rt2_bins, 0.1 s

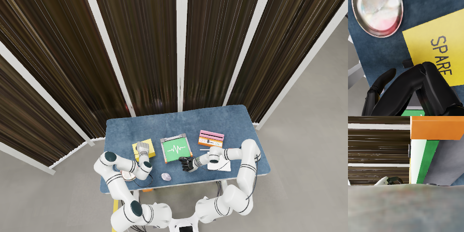R 345 -14 89, 68 73 1, 1 0 -100, 18, tips -16 98 105, -35 116 133, -30 86 77, -42 85 60, -61 80 54. L 397 225 107, -17 2 -98, 98 -11 -18, 36, tips 11 92 115, 33 122 142, 31 83 84, 45 84 68, 61 80 58. Camera -95 34 1296, 55 -3 -83, -10 -99 -3

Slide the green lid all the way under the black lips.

0 130 128 128 128 128 128 194 128 128 128 128 128 128 128 128 128 128 128 128 128 128 128 128 128 128 128 128 128 155 128 128 128 128 128 128 128 128 128 128 128 128 128 128 128
